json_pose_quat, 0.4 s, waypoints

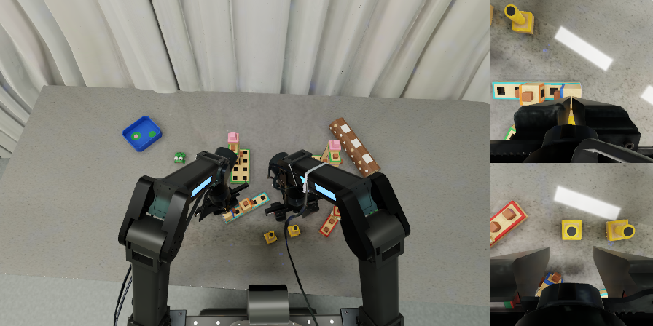R 283 -100 71, -26 -7 -96, -25 97 0, 53. L 309 101 73, -16 -11 -98, -47 88 -2, 2. Camera 55 30 936, 43 1 -90, -1 -100 -2
{"right": {"position": [0.283, -0.100, 0.071], "rotation": [0.133, 0.124, -0.983, 0.018], "gripper": 0.053}, "left": {"position": [0.309, 0.101, 0.073], "rotation": [0.092, 0.242, -0.965, 0.031], "gripper": 0.002}}

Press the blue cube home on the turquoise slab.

{"right": {"position": [0.283, -0.101, 0.072], "rotation": [0.127, 0.119, -0.984, 0.018]}, "left": {"position": [0.307, 0.101, 0.062], "rotation": [0.093, 0.243, -0.965, 0.032], "gripper": 0.003}}
